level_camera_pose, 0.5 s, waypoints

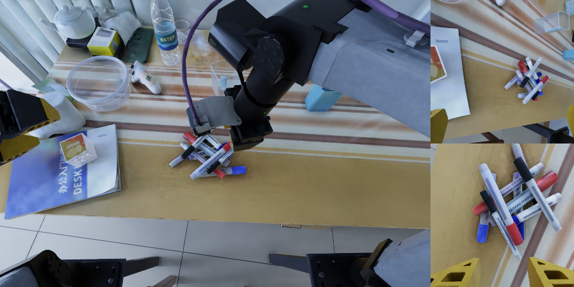R 37 381 205, -26 97 -1, -29 -6 96, 34. L -296 328 185, 51 69 51, 74 -65 15, 93. Camera 545, 1 90 43, 100 -1 0
R509595301474597499471494596034 L426582296551569551574435515093

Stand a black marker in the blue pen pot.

R484611305500600500424500565033 L426582296551569551574435514093
